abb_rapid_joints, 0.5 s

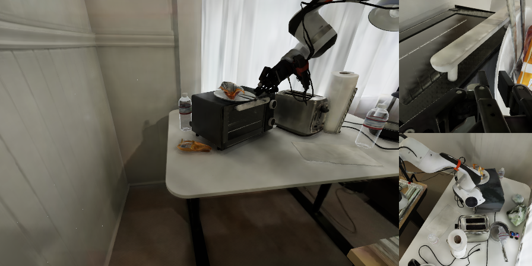R joints 22 30 -15 -100 66 109 -37, 605 294 230, -14 79 -60, -12 58 80, 19. Camera -81 684 413, 87 -17 -46, -19 -98 0
MoveAbsJ [22.0,29.6,-14.7,-100.0,66.0,108.7,-36.5], vmax, fine, tool0;
g_MoveTo 18.6;

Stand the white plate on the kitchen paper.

MoveAbsJ [22.1,30.7,-13.3,-99.8,69.5,110.2,-37.9], vmax, fine, tool0;
g_MoveTo 18.1;
